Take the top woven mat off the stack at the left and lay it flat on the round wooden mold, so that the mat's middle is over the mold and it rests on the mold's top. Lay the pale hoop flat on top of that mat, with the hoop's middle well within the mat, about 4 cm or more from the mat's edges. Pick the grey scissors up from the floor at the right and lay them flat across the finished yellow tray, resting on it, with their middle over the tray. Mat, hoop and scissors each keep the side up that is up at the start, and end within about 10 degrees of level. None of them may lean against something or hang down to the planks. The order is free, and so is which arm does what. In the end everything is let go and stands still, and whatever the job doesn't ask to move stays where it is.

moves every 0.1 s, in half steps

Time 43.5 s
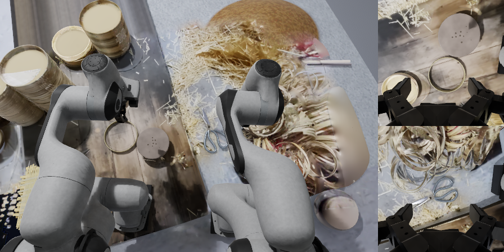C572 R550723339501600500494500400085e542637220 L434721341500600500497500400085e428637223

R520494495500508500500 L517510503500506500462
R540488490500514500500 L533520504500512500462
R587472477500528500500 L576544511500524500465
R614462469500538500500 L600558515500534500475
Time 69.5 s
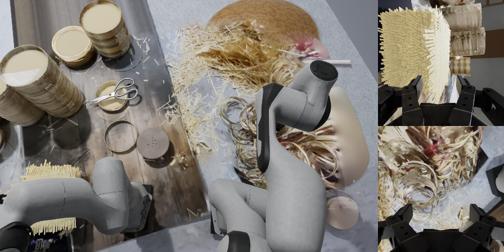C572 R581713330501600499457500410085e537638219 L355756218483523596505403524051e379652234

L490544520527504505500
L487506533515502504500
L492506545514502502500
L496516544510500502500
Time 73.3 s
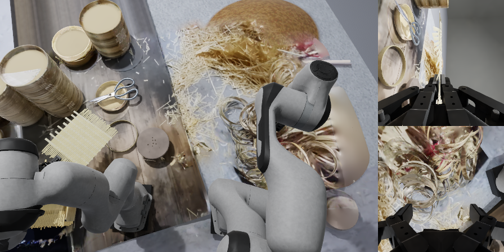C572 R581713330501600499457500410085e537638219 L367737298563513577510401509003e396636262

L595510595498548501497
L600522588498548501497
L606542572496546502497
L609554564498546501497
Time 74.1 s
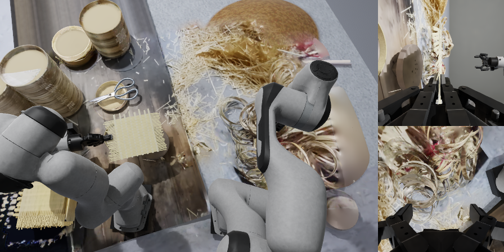C572 R581713330501600499457500410085e537638219 L412756323597516518516401503003e398640285

L597556510499540503497
L580550507499534503497
L544550504501518502497
L523556502500508500497
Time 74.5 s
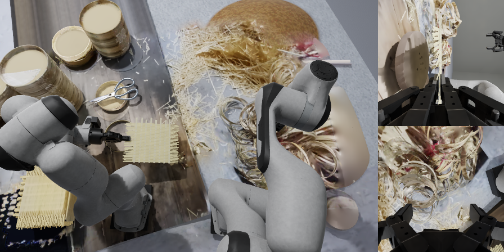C572 R581713330501600499457500410085e537638219 L427767324598518497518402500003e398644296

L505558502
L501550502
L500534504
L500526504
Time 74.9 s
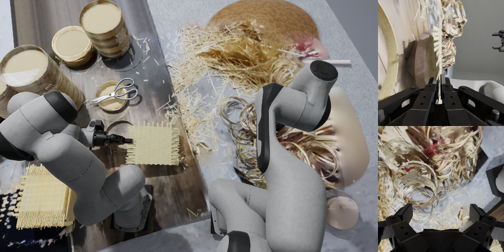C572 R581713330501600499457500410085e537638219 L427776323598517497517401500003e394651303

L502514504
L500508504
L499504503501500502540
L499504503501500502540
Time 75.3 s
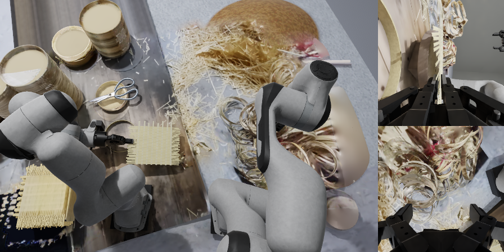C572 R581713330501600499457500410085e537638219 L427777324598517496517402500011e393652304

L499502503500500500540
L503498501501500497540
L500500500500500500540
L500500500500500500531
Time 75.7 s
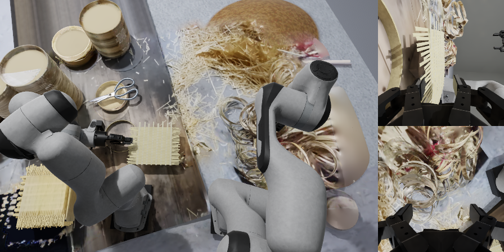C572 R581713330501600499457500410085e537638219 L427777324598517497517401500046e393652304

L500498500500500500522
L500498500500500500513
hold
hold
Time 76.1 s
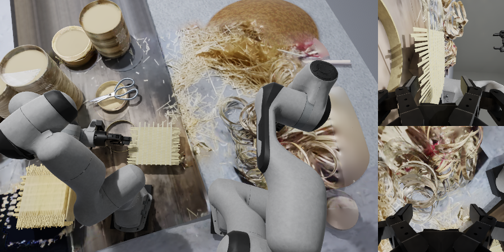C572 R581713330501600499457500410085e537638219 L427777324598517497517401500063e393652303

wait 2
L482500500
L464500499
L439498502
L428496502
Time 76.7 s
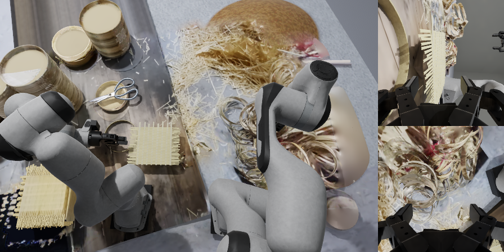C572 R581713330501600499457500410085e537638219 L419777324598518497518402499063e391652302

L447494505501502506500
L469492505502504514500
L481480511505508535500
L474470516507510552500
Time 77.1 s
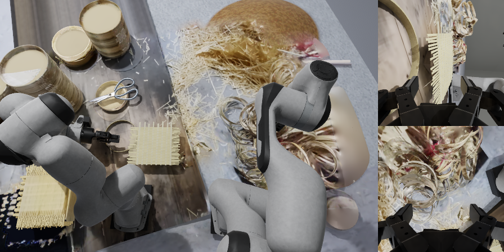C572 R581713330501600499457500410085e537638219 L411775327594534495534406496063e395647297

L467462520509510562500
L471468518510510559500
L466492518510510559475
L464504521510510559475
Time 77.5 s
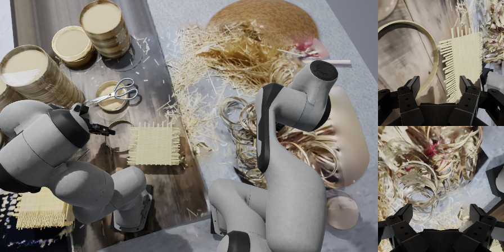C572 R581713330501600499457500410085e537638219 L403769332570571493570430485055e413633280

L463516524508510560478
L463524524508510560488
L459532526508510560500
L457532527510508559500
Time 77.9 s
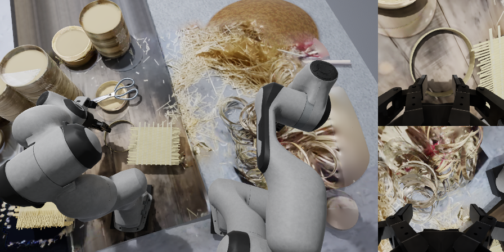C572 R581713330501600499457500410085e537638219 L395774338533594495591467476038e421630272

L465526519508508549500
L474520514506506541500
L482522508505504529500
L486526509503504521500
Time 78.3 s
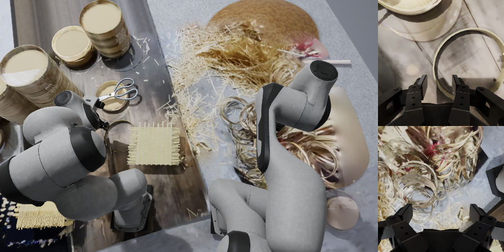C572 R581713330501600499457500410085e537638219 L390778341507600499596493471038e422630273

L492534502501502513500
L495532503501502513500
L498518501502502508500
L499506498
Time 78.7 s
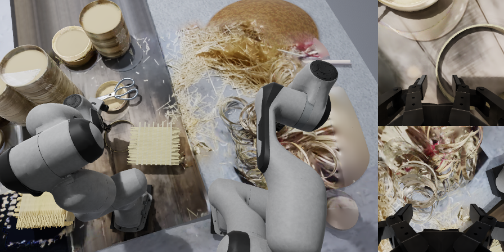C572 R581713330501600499457500410085e537638219 L389783341500600500595500470038e420631278

hold
hold
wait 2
L498518505
L498536510
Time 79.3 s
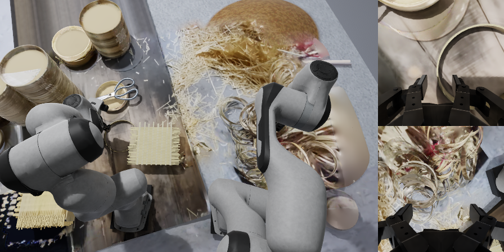C572 R581713330501600499457500410085e537638219 L389785341500600500595500470038e420632280

L497552512
L496552511
L499538507
L500530504
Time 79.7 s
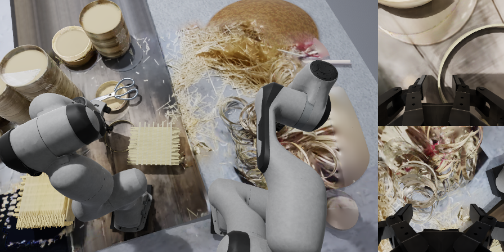C572 R581713330501600499457500410085e537638219 L388794342500600500595500470038e415636290

L501516502500500500461
L501506502500500500461
L499498503500500500465
L500498500500500500475
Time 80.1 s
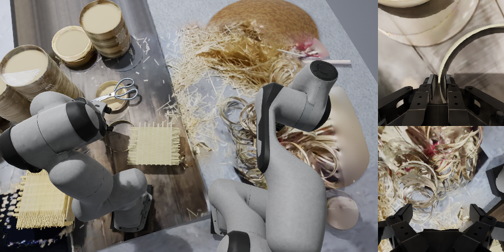C572 R581713330501600499457500410085e537638219 L388795343500600500595500470011e414637292

L500500500500500500484
L500500500500500500493
L485496500
L467492500
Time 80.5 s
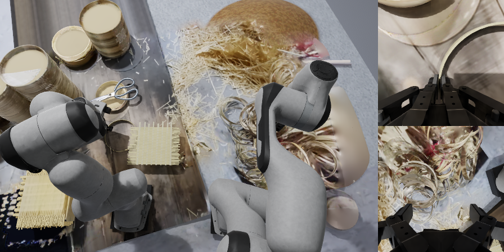C572 R581713330501600499457500410085e537638219 L387795343500600500595500470004e413637291

L439484502
L424480502
L444460502
L472444502
